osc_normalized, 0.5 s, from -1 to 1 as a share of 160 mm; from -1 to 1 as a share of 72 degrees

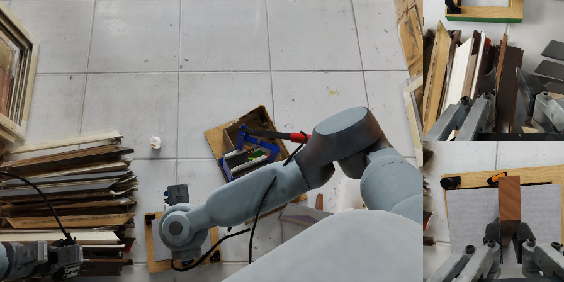R 310 1 87, 18 0 -98, -37 -92 -6, 12. L 343 227 120, -17 -47 -86, -94 33 0, 23. Camera 105 27 1190, 32 -18 -93, -50 -87 0

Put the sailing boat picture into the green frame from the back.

[0.005, 0.006, -0.099, -0.002, 0.014, 0.000, 1.00, 0.000, 0.000, 0.000, 0.000, 0.000, 0.000, 0.56]
